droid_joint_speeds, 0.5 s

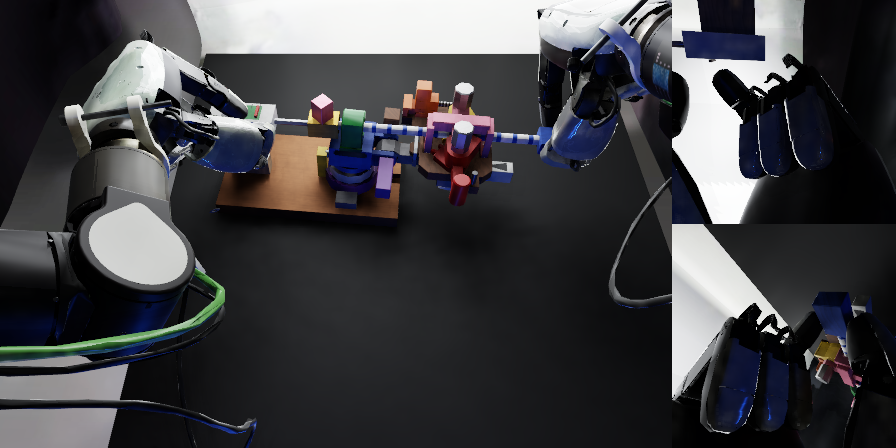R joints -18 -62 51 -83 -48 31, 471 -151 92, 11 49 -86, -99 14 -5, 20, tips 40 94 67, 43 48 72, 23 74 4, 38 72 -10, 49 71 -26. L joints 36 -65 51 105 76 -107, 488 115 112, 57 -79 -22, 81 58 3, 19, tips 34 -95 73, 34 -49 74, 17 -76 7, 31 -76 -4, 42 -80 -24. Camera 138 46 463, 56 0 -83, -4 -100 -3

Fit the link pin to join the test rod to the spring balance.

[0.01, 0.00, 0.00, 0.01, -0.04, -0.02, 0.64, -0.001, 0.006, 0.002, 0.000, -0.002, 0.001, 0.000, 0.000, 0.000, 0.000, 0.000, 0.000, 0.000, 0.000, 0.000, 0.00, 0.00, 0.00, 0.00, 0.00, 0.00, 0.73, 0.000, 0.000, 0.000, 0.000, 0.000, 0.000, 0.000, 0.000, 0.000, 0.000, 0.000, 0.000, 0.000, 0.000, 0.000]
